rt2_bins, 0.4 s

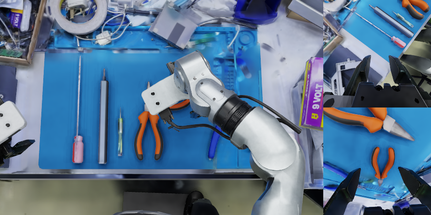R 329 -57 33, -1 -1 -100, 90 44 -2, 81. L 228 249 93, 31 -42 -85, -80 -61 0, 39. Camera 141 5 847, 19 -1 -98, 4 -100 2

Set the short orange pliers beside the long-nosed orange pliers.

0 128 128 127 128 127 125 0 128 128 128 128 128 128 130
